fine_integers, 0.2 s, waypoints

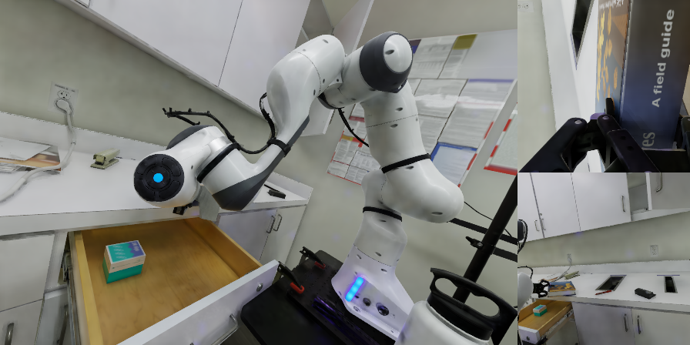R 512 293 53, 69 -64 -34, -24 24 -94, 48. Camera 23 623 250, 59 -80 -12, -74 -60 31
51241,29325,5285,-8881,20577,-14421,4835

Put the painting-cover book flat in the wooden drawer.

50850,28276,6898,-8952,20745,-14487,817
